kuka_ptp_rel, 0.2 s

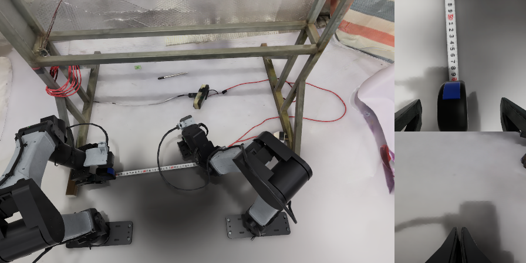R joints 39 96 30 26 11 8, 320 -30 30, 71 34 -62, 44 -90 1, 5. L joints 18 78 50 -71 24 107, 185 240 85, -1 -43 -90, -100 -5 4, 73. Camera -86 -48 826, 47 -3 -88, -6 -100 0

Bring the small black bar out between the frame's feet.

R: PTP_REL {A1 -0.15, A2 2.18, A3 -0.58, A4 3.10, A5 -0.32, A6 -0.04}
R: GRIP(0.0)
L: GRIP(74.2)
